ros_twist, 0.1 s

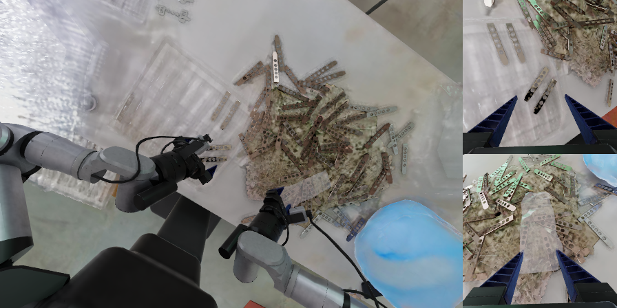R 324 -245 81, 52 -36 -77, -57 -82 0, 68. L 302 75 79, 35 -36 -86, -32 -91 25, 103. Camera 449 70 756, -15 -10 -98, 54 -84 0

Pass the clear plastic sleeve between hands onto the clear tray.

right_twist: {linear: {x: 0.048, y: 0.107, z: -0.011}, angular: {x: -0.03, y: 0.06, z: 0.70}}
right_gripper: {position: 0.026}
left_twist: {linear: {x: 0.034, y: -0.012, z: 0.020}, angular: {x: 0.01, y: 0.41, z: 0.44}}
left_gripper: {position: 0.103}
